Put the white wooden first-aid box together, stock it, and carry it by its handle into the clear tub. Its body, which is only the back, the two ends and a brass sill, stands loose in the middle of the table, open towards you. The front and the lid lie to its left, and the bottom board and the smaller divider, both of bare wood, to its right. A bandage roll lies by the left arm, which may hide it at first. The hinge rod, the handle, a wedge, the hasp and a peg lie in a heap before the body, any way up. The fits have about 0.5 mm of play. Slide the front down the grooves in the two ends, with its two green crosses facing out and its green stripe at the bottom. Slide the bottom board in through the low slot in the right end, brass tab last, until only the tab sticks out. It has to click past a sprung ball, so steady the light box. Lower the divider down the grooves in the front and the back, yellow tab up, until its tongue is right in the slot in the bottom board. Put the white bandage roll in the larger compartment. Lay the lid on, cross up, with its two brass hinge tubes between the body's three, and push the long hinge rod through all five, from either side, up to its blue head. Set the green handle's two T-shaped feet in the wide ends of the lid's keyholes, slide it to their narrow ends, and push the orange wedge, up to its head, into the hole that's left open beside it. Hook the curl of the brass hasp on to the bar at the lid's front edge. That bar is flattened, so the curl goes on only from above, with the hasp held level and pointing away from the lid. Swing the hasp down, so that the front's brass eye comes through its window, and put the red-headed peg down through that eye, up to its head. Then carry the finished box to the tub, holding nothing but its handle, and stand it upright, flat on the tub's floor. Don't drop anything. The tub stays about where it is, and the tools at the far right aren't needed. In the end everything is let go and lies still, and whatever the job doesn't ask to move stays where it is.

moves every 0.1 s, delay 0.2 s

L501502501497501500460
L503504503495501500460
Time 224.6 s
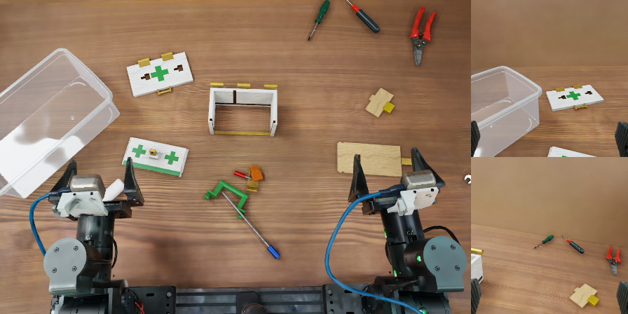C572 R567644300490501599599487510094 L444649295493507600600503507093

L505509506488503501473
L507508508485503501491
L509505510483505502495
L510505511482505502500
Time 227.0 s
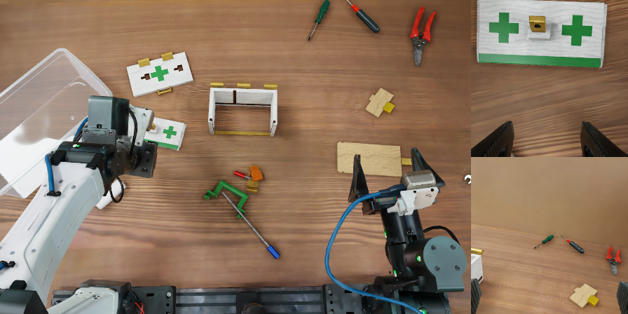C572 R567644300490501599599487510094 L454678308504594534599502483046

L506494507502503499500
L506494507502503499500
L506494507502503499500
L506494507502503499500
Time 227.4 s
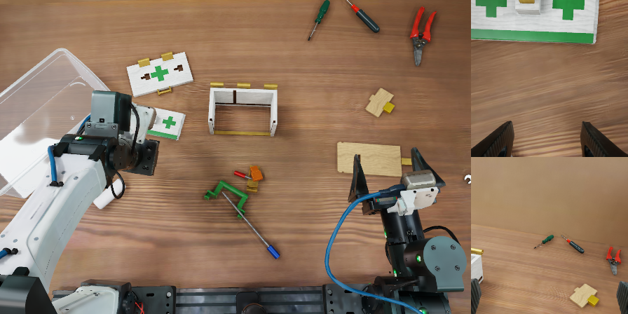C572 R567644300490501599599487510094 L455678309504594533598502483046

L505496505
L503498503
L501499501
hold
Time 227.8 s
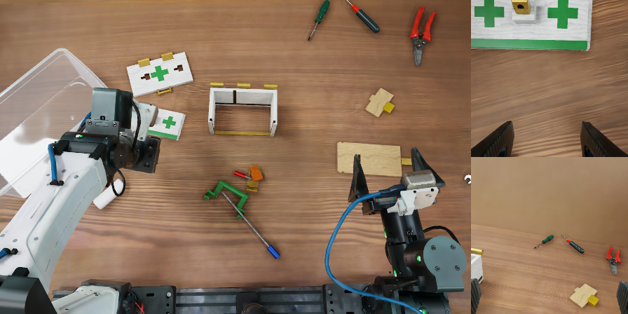C572 R567644300490501599599487510094 L456677310505594534598502480046

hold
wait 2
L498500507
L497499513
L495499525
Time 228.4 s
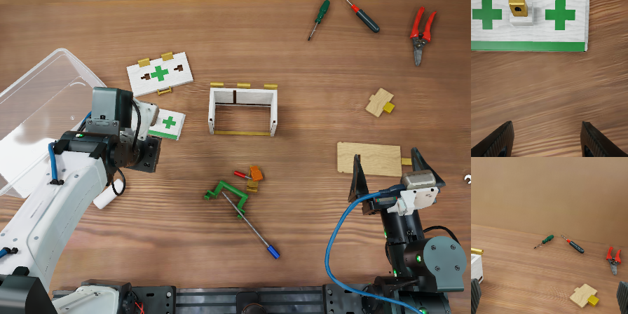C572 R567644300490501599599487510094 L456677311506594534598502480046

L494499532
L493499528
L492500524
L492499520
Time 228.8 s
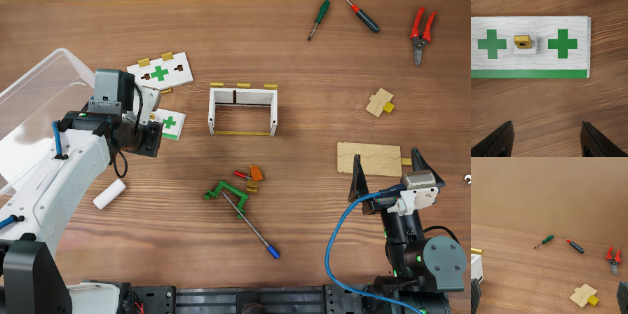C572 R567644300490501599599487510094 L456676320506594534598502478046

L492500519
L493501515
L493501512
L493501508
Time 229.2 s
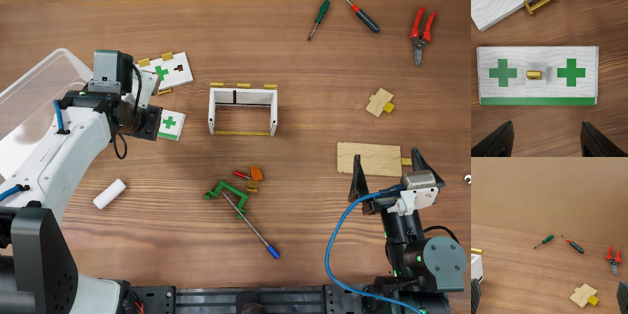C572 R567644300490501599599487510094 L456676328506594535598502478046

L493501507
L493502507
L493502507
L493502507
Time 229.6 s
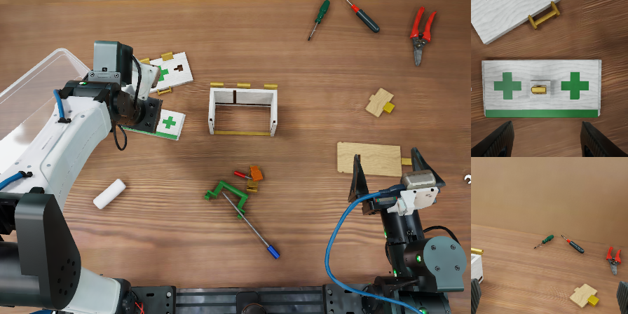C572 R567644300490501599599487510094 L456675331506593535598502478046

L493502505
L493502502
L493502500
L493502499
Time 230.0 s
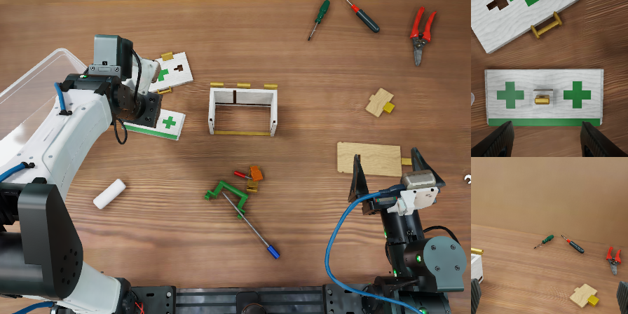C572 R567644300490501599599487510094 L455675333506594535598502478046

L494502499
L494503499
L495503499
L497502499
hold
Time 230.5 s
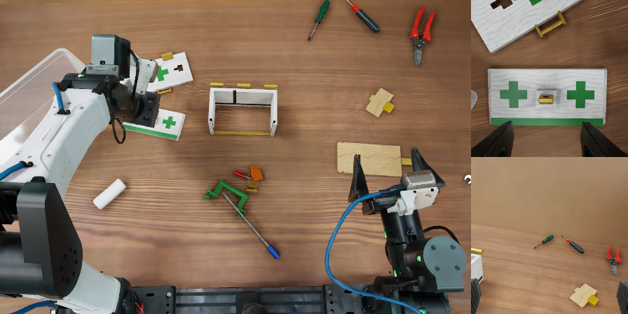C572 R567644300490501599599487510094 L454676333506594534598502479046

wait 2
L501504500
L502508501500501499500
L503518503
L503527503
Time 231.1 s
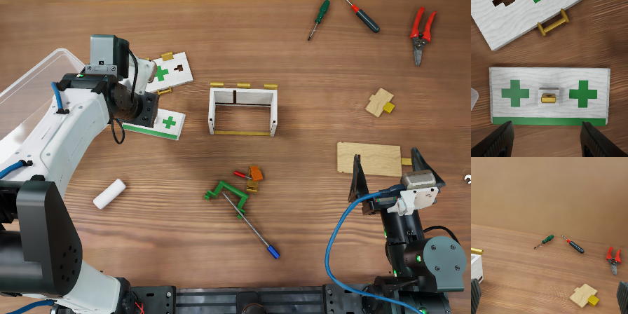C572 R567644300490501599599487510094 L454676333506594534598501479046

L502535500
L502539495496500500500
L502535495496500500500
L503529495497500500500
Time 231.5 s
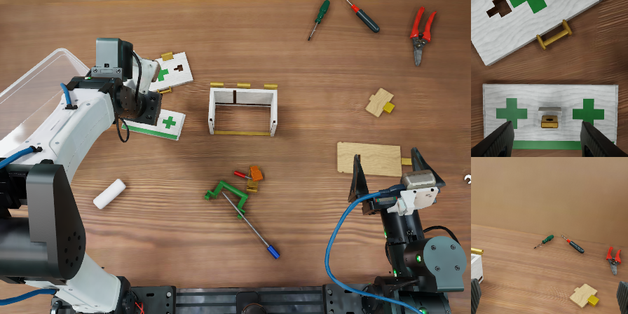C572 R567644300490501599599487510094 L454684337507593536598501479046

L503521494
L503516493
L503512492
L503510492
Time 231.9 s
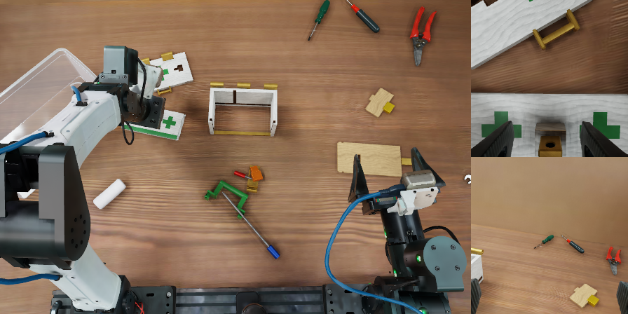C572 R567644300490501599599487510094 L454689338507593536598501479046

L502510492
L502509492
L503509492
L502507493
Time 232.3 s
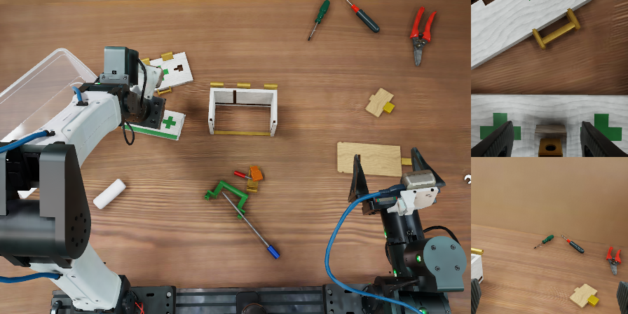C572 R567644300490501599599487510094 L454690337507593536598501479046

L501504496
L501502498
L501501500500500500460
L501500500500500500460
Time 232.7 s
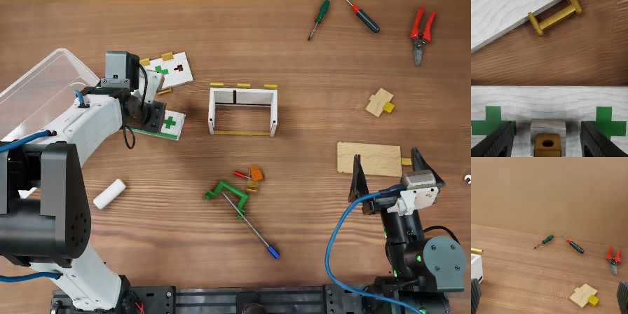C572 R567644300490501599599487510094 L454692336507594534598501479046

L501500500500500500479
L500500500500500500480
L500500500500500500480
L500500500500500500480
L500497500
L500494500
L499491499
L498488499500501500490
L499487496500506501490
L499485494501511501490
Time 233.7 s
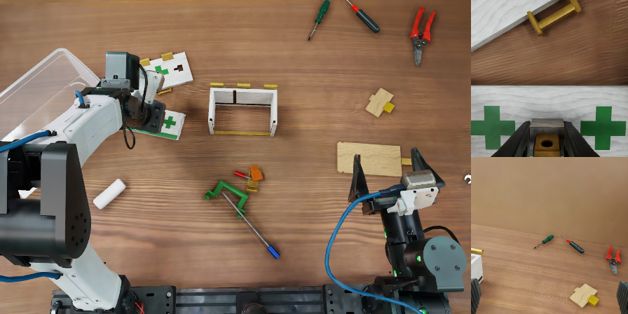C572 R567644300490501599599487510094 L454692336507594534598500479021

L500483490502519501490
L502482486503524500490
L501480485504527500490
L502478486504528499490
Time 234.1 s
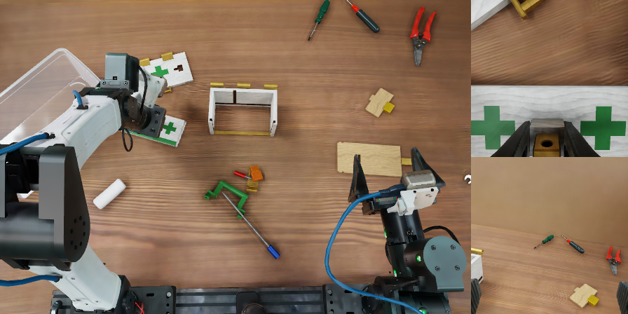C572 R567644300490501599599487510094 L455691331510595529594500467022

L503477487505530499490
L503478486505530499490
L503480485506530499490
L503482485506530499490
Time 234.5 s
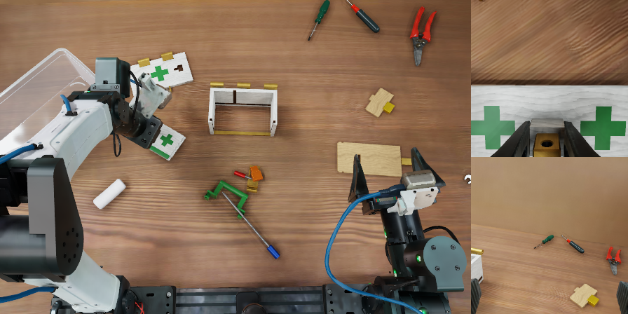C572 R567644300490501599599487510094 L456689325518595524582499444022

L503485485505530498490
L503487485505530498490
L503491486506530498490
L504494486506530498490
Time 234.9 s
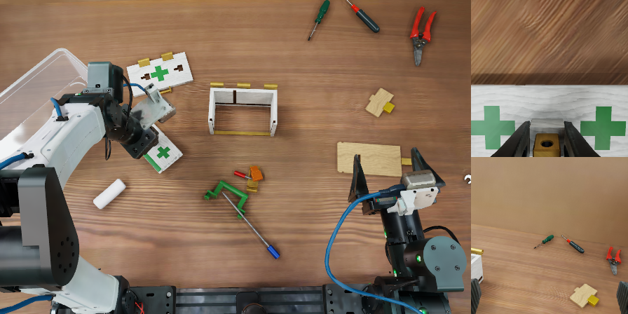C572 R567644300490501599599487510094 L457688319525595517564497423022

L503493491506522498490
L502495493505518498490
L502497494504515498490
L501499494504513498490
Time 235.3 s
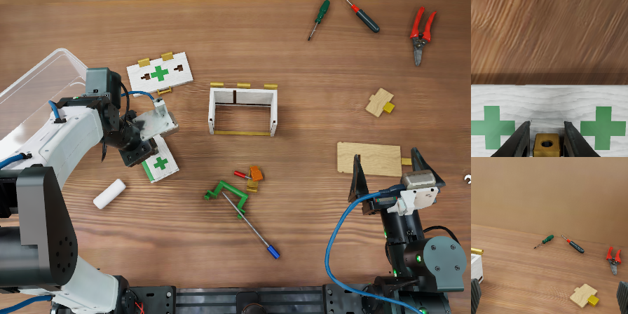C572 R567644300490501599599487510094 L458689315528595513545499411022

L501499495503510498490
L500500496502508497490
L500501499502506497490
L500503499502505497490
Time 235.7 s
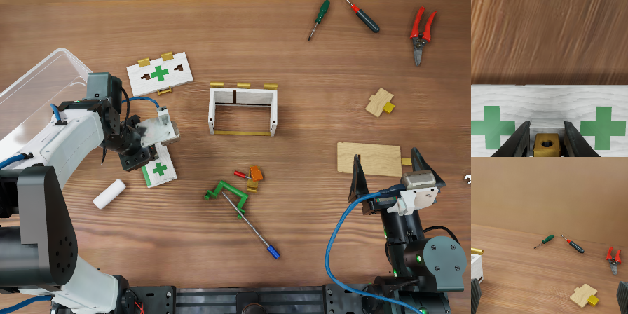C572 R567644300490501599599487510094 L458690313530595511536500407022

L501503499502503497490
L501502499501502498490
L500502499
hold
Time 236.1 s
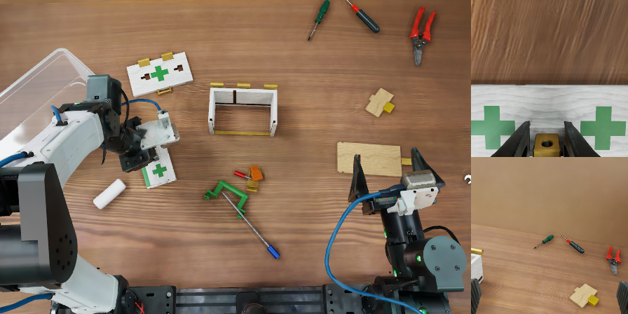C572 R567644300490501599599487510094 L458692313530595511533500406022

hold
hold
hold
hold
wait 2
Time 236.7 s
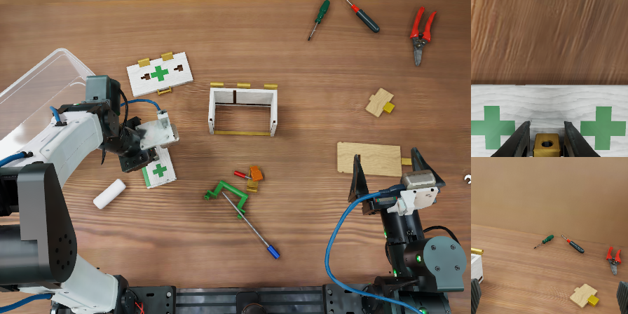C572 R567644300490501599599487510094 L458692313532594511533500406022

R501502501498498499500 L500501499500501500524
R502504502497496497500 L500501499500500500524
R504508504494491494500 L500498499500500500519
R502509505492485491500 L499494501
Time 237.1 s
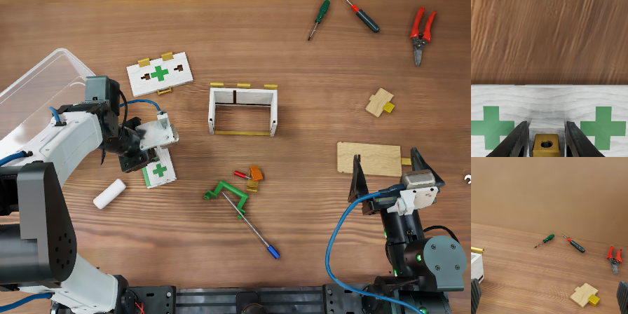C572 R568646301490504599599487511094 L459692312533594511532500405043

R498509505490479489500 L498488501
R492505505491474488500 L497482501
R490501505493471486500 L496473502
R491500505495470485500 L494464506503499502500
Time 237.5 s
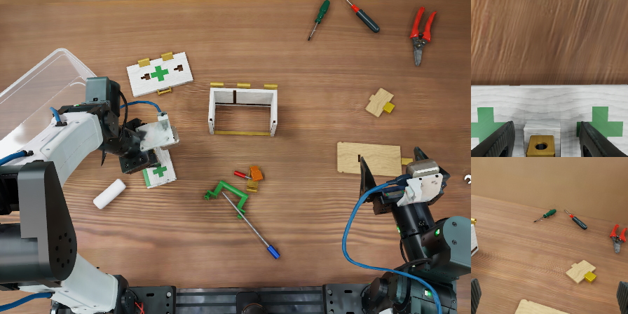C572 R573654303481522596596485522094 L459692311533594509531498405044

R494501505495471485500 L495459514505500507500
R497501505496472484500 L497458519506500511500
R500500507498473483500 L499466518504500517500
R504500509500474482500 L503473516502499521500
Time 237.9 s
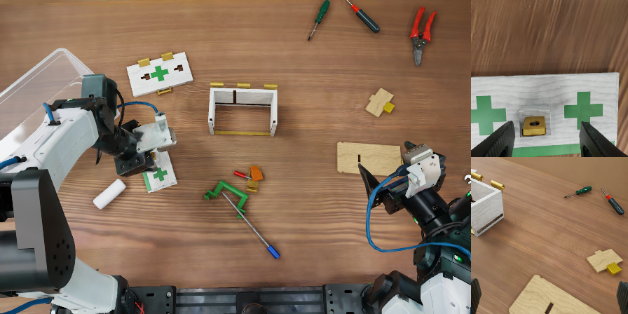C572 R572661304460541582586486549094 L458686309530595503531494405044

R506500510501474482500 L502477516500497524500
R507502511501474482500 L500481516499496525500
R509504512501475482500 L498485515499495526500
R511506512500476482500 L498486514499495527500
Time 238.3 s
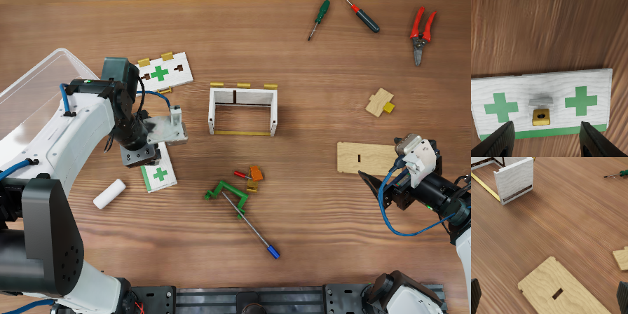C572 R571666304446555563570487571094 L460682310510599498527495404044

R512510511497476482500 L499485514500495527500
R512512511496476483500 L499484516501495527500
R512514511495476483500 L499484516501495525500
R512514510495477484500 L500484516502496524500
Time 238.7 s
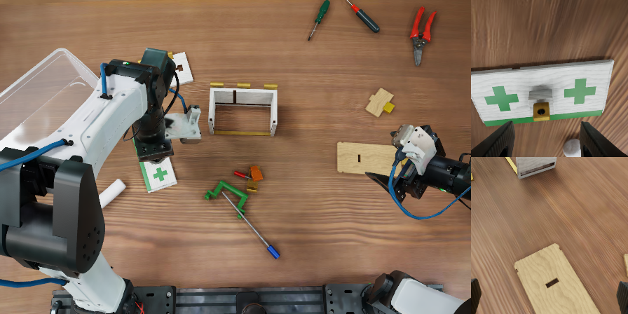C572 R574670306441567544550488586094 L462681310484598488528493404044

R512515509494478484500 L500485516505496519500
R511514508494480486500 L500486515507497515500
R509511507495483488500 L499486513507497510500
R508509505496486490500 L499487512507497507500
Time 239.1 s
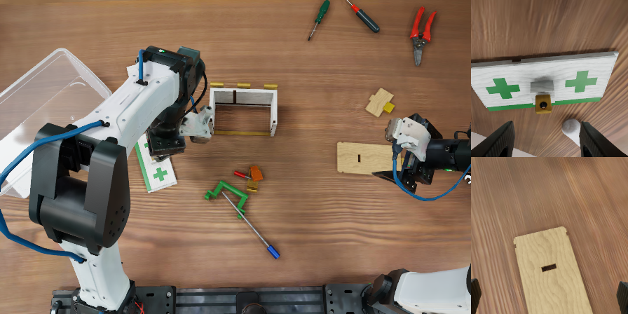C572 R577675308443578524528492596094 L462680311466593483529494405044

R508508504496488492500 L501488511506498505500
R507508504496489493500 L502488510506498503500
R506507504496489494500 L503488509506499503500
R505506504496490494500 L503488509506499502500
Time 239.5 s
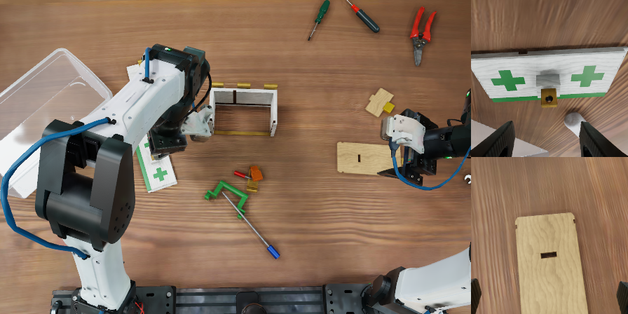C572 R579679309447584512516496599094 L461680312463591483531495405044

R505506504496491495500 L502490507505499502500
R504504503498493496500 L500493505503499501500
R502502502499496498500 L500495502
R501500501500497499500 L500497501
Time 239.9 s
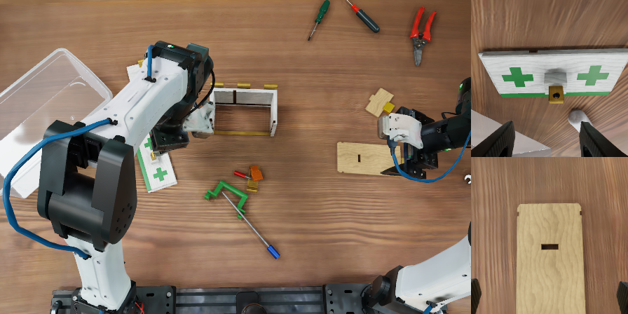C572 R580681310451587504508500600094 L462678314461591487532500405044

R500499502 L500498500
R500499502 L500498500
R500499502 L501498500
L501498500
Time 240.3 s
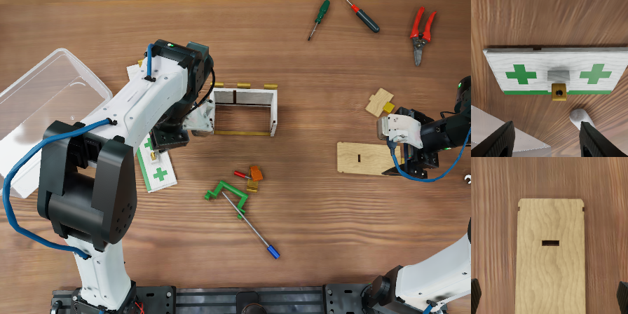C572 R581681310452587503507500600094 L462678314460591487532500405044

L501498500
hold
hold
hold
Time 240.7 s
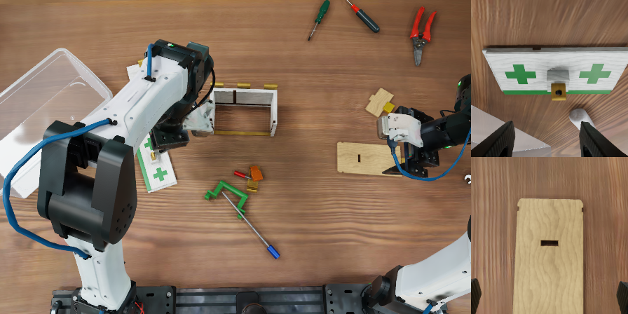C572 R581681310451587502505500600094 L462678314460591487532500405044

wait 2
R498503500 L498503499
R497507500 L496508497501499499500
R495516500 L493519493
R493525499499502500500 L489530486498498500500
R490532494497503501500 L487535483496498501500
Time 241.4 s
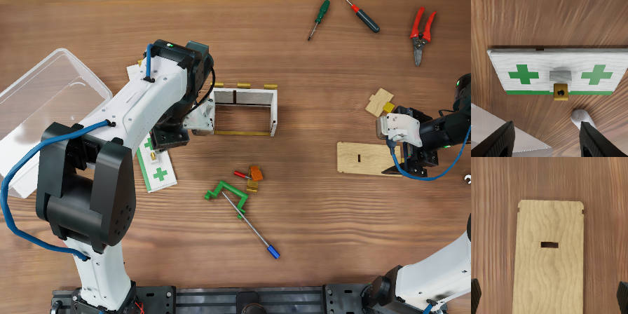C572 R580682311452588503504499600094 L462678315462592490532503405044

R488533492496503502500 L486535484495498501500
R489528492496504502500 L486529487496498501500
R490523492496504502500 L486526488496498501500
R492516492497503502500 L488522489495499501500
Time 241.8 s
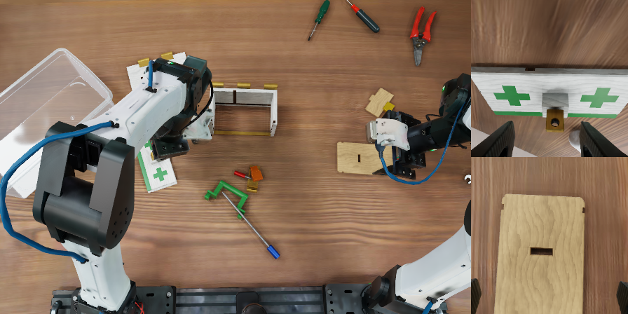C572 R578691312453588504504498600094 L460686313462592491533504406044

R493511493497503502500 L489518490495500501500
R494508494498503502500 L490515490495500502500
R495506494498503502500 L490514490494500502500
R496505493497503502500 L491513490494500502500
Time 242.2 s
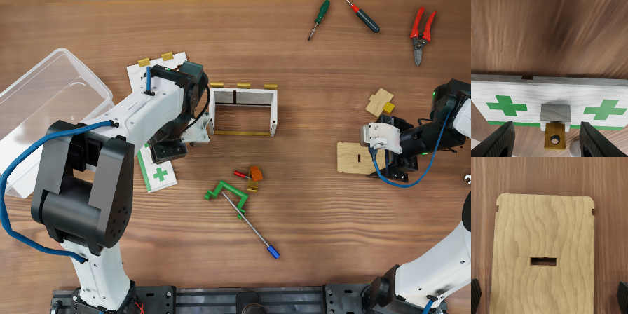C572 R577694311453588503505499600094 L460689312462592491533505406044

R496505494498502502500 L491513491495500502500
R496505494498502502500 L491514492495500501500
R497504495 L492512492495500501500
R497502497 L495509494496500501500
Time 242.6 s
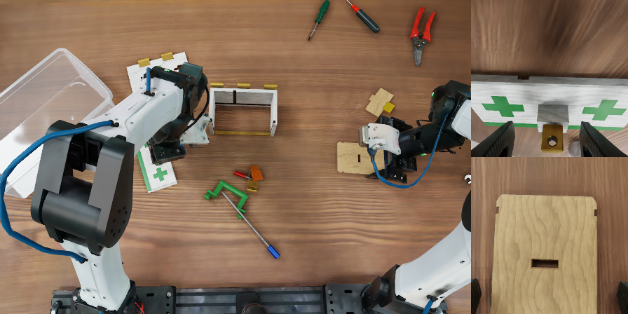C572 R577695310452588503505500600094 L459690311462592490534503406044

R498500500 L498505497
R499500500500501501460 L499502499499500500460
R500500500500500500460 L499501500500500500460
R500500500500500500460 L500501500500500500479
